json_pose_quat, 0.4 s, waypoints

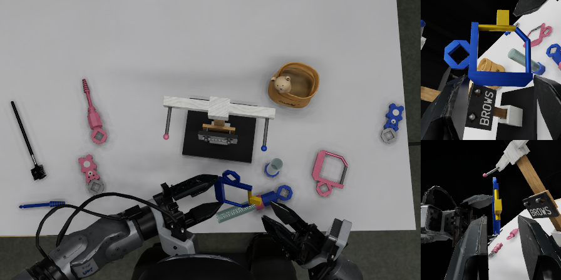R 153 -96 149, 62 70 36, 76 -41 -51, 26. L 187 -6 149, 40 -90 -17, -57 -10 -81, 58. Camera 109 0 1028, 18 0 -98, -1 -100 0
{"right": {"position": [0.153, -0.096, 0.149], "rotation": [0.538, -0.561, -0.076, -0.625], "gripper": 0.026}, "left": {"position": [0.187, -0.006, 0.149], "rotation": [0.058, 0.373, -0.668, 0.642], "gripper": 0.058}}

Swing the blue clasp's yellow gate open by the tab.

{"right": {"position": [0.163, -0.084, 0.156], "rotation": [0.538, -0.552, -0.084, -0.632]}, "left": {"rotation": [0.058, 0.374, -0.667, 0.642], "gripper": 0.017}}
